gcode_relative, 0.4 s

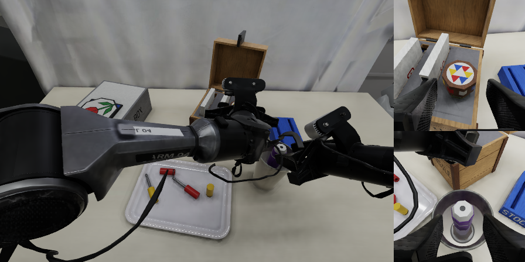R 275 -227 154, 61 42 -67, 56 -83 -1, 47. L 404 -131 161, 86 -13 -49, -15 -99 0, 58. Camera 20 -22 492, 68 0 -73, 2 -100 1

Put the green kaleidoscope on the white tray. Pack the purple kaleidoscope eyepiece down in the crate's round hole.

T1 G91 G1 X8.8 Y3.7 Z-11.0 A0.0 B0.0 C0.0 S48.1
T2 G91 G1 X11.3 Y-1.6 Z-7.6 A0.0 B0.0 C0.0 S58.1
